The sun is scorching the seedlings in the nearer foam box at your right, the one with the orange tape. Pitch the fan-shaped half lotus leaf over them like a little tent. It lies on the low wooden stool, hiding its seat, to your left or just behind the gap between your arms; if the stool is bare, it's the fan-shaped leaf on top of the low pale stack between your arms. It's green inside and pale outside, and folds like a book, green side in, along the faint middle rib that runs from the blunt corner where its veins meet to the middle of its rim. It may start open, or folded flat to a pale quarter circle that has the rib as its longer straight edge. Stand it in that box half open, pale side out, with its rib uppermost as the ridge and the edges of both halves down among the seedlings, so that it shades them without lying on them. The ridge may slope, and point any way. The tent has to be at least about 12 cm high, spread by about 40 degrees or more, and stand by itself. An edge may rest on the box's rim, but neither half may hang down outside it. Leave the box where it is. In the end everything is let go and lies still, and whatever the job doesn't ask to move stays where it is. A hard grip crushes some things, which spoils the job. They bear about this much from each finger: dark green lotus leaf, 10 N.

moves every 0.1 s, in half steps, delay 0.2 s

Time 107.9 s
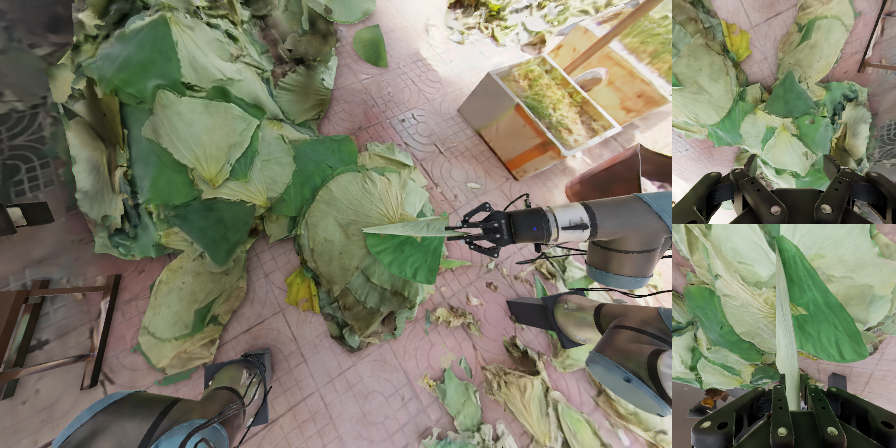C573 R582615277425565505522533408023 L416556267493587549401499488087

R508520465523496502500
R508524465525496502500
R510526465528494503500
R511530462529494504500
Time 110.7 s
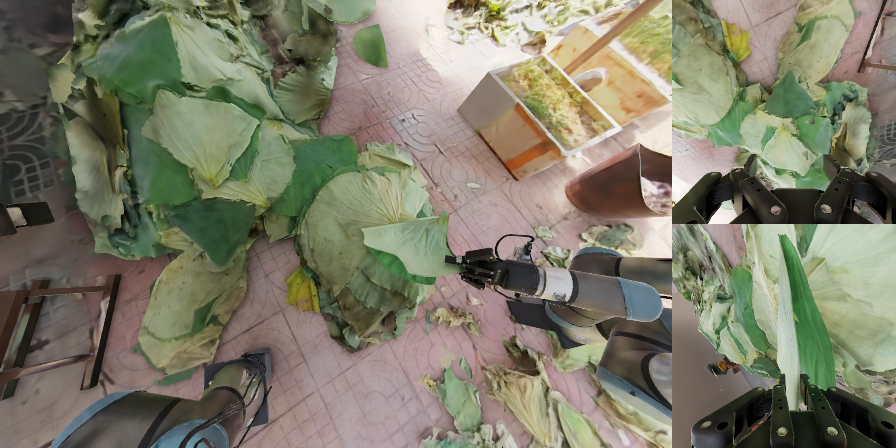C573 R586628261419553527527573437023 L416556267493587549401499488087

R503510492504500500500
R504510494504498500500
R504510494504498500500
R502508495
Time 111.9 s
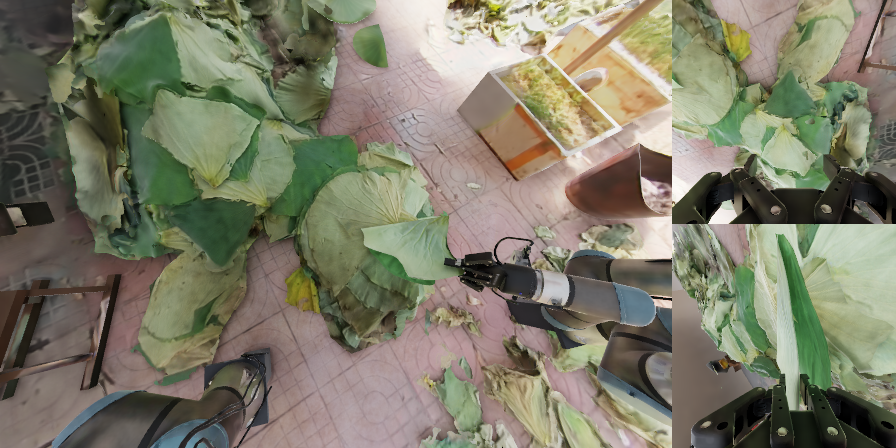C573 R587630259419551528527575440023 L416556267493587549401499488087

hold
hold
R500498500500500500489
R500498500500500500489
R500498500500500500489
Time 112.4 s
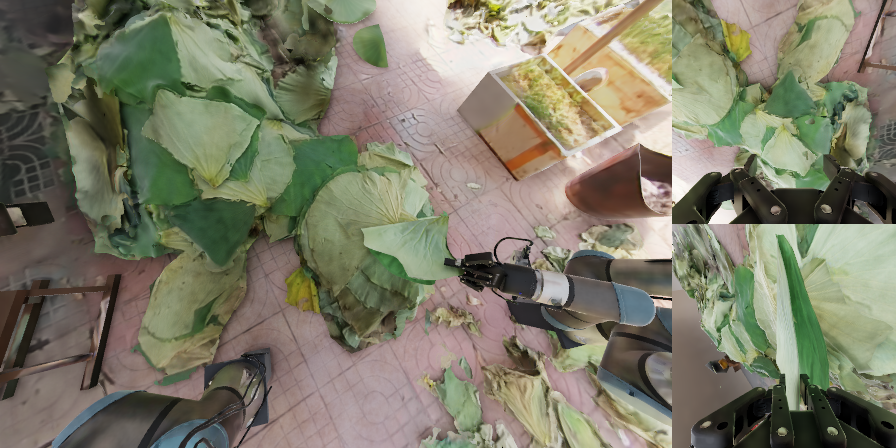C573 R587630259419552528527575440023 L416556267493587549401499488087

hold
hold
hold
hold
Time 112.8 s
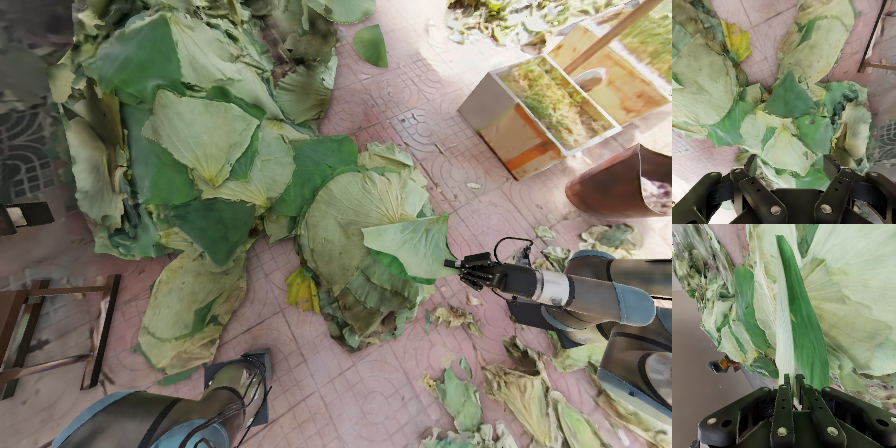C573 R587630259419552528527575440012 L416556267493587549401499488087

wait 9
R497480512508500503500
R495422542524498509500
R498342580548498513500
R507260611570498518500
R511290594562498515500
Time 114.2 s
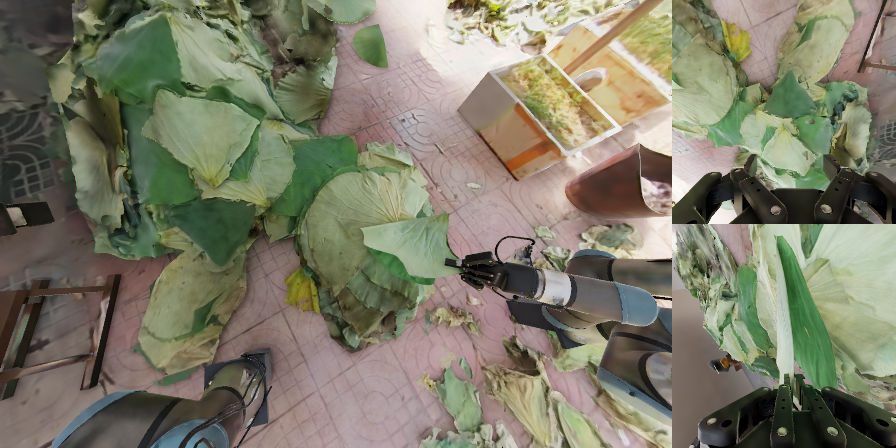C573 R587625262418548530526579444012 L416556267493587549401499488087

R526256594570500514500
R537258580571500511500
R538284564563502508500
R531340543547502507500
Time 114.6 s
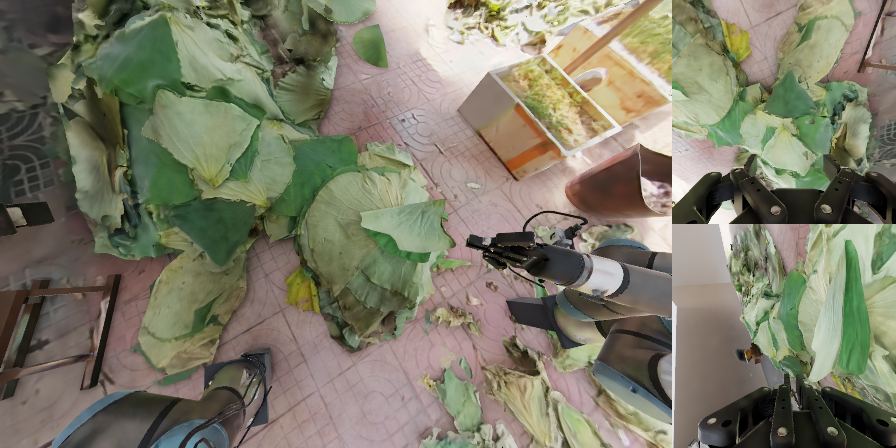C573 R588601273415535540521592466012 L416556267493587549401499488087

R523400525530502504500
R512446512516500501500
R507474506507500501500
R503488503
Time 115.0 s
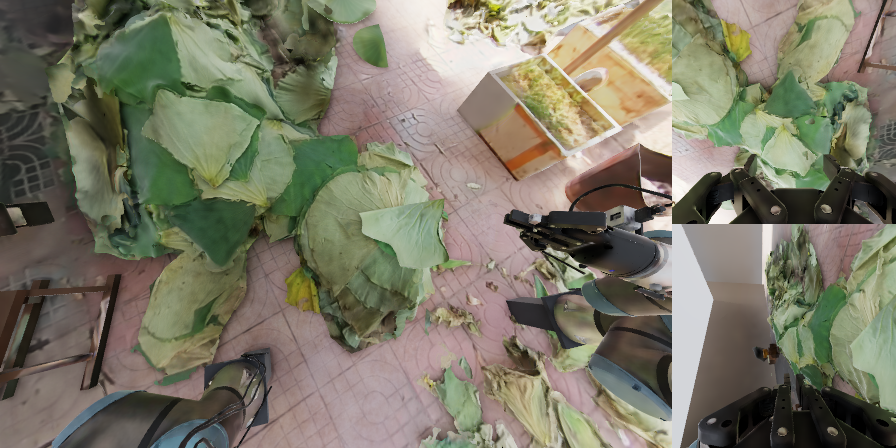C573 R592580279415522547518597486012 L416556267493587549401499488087

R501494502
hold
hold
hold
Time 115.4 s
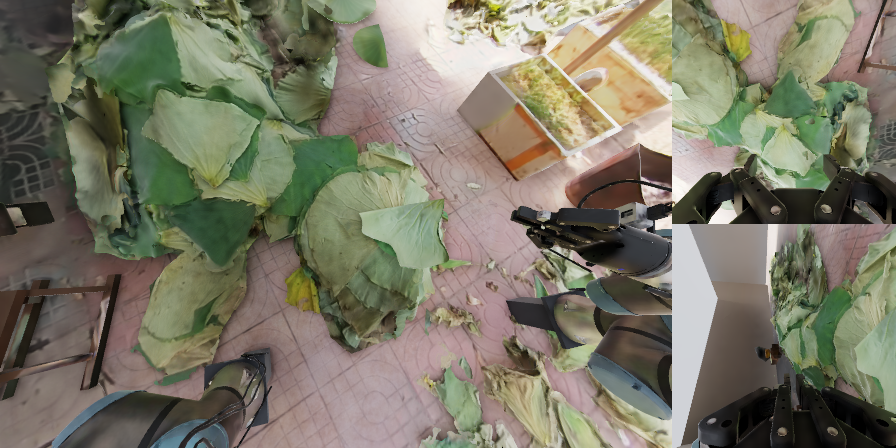C573 R592577280414521547518598488012 L416556267493587549401499488087

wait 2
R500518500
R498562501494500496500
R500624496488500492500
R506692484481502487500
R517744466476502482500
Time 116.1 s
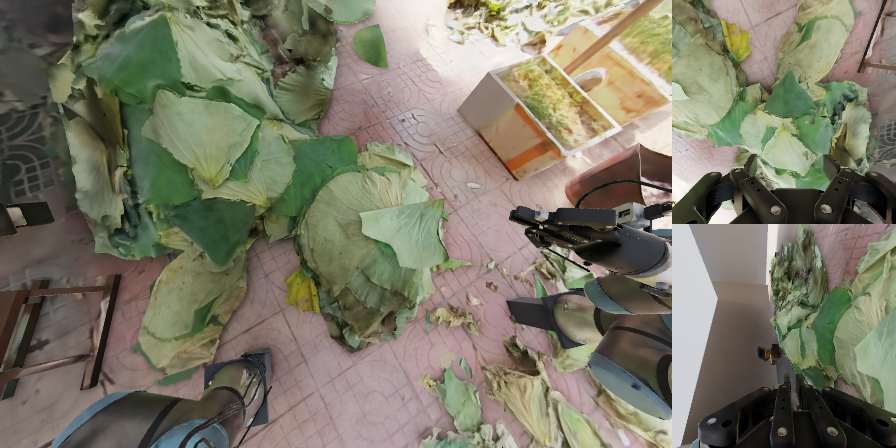C573 R592581280415522547518598487012 L416556267493587549401499488087

R518702467480502485500
R533714447477500484500
R546710432476500482500
R555706419474500481500
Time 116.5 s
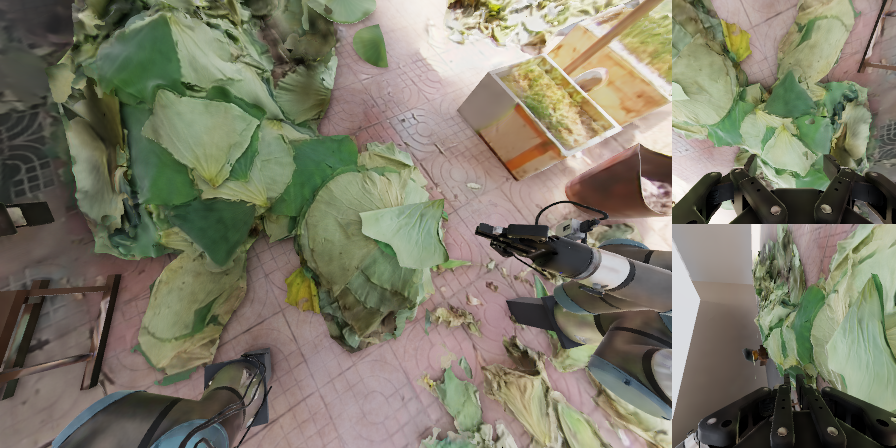C573 R593607277417532545524595479012 L416556267493587549401499488087

R560684415476500482500
R552640427480502485500
R537590447487500491500
R522550468493500494500
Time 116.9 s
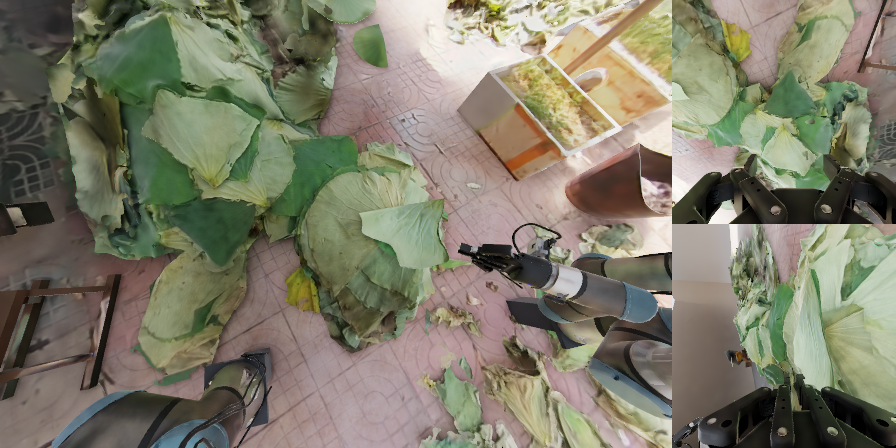C573 R599628269419541542530591470012 L416556267493587549401499488087

R513526481
R507512490
R504506494
R503504497
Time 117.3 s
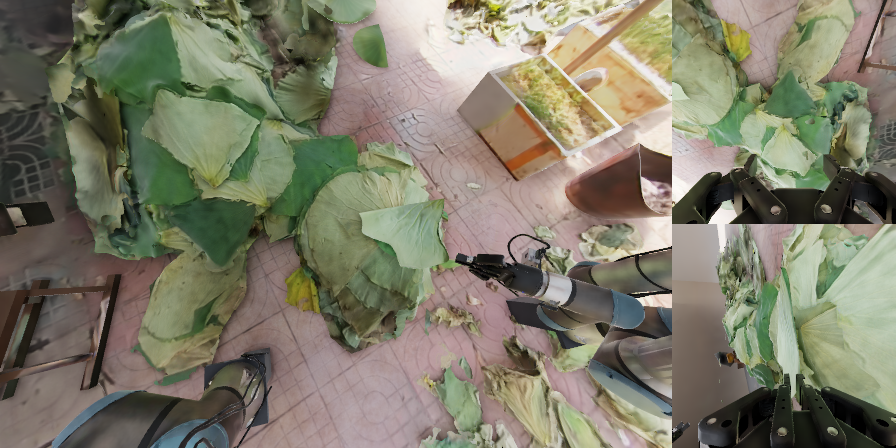C573 R602636265420545541533588467012 L416556267493587549401499488087

hold
hold
hold
hold
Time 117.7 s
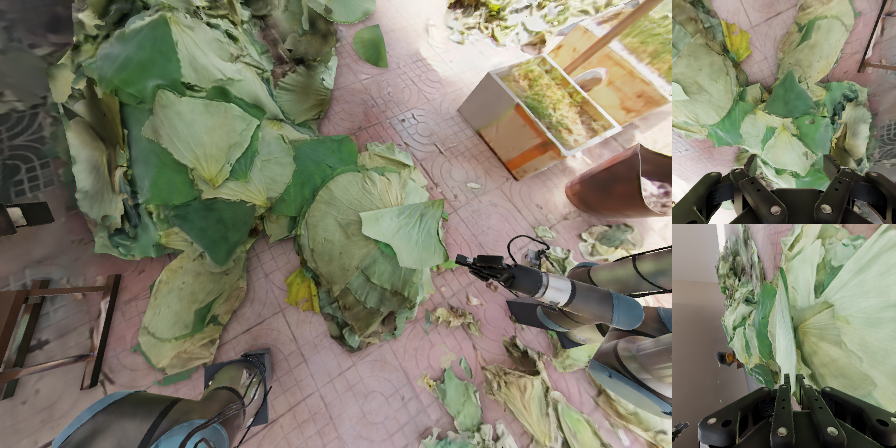C573 R602637264420545540533588467012 L416556267493587549401499488087

hold
hold
R498498501500502500521
R498498501500500500521
R498498501500500500521
